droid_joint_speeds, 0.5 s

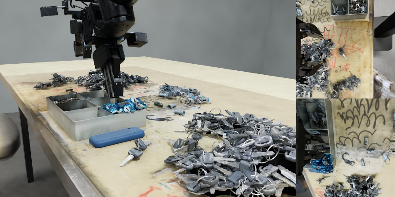R joints -80 -9 116 -96 -166 0 -87, 315 -14 64, -1 -38 -92, 3 -92 38, 15. L joints -105 67 -128 -113 -28 -40 -57, 341 282 136, 0 -1 -100, 1 100 -1, 68. Camera 6 -637 226, 54 81 -25, 83 -55 1

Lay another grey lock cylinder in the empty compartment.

[-0.11, -0.16, -0.07, 0.33, 0.16, 0.98, 0.56, 0.74, 0.00, 0.00, 0.00, 0.00, 0.00, 0.00, 0.00, 0.35]
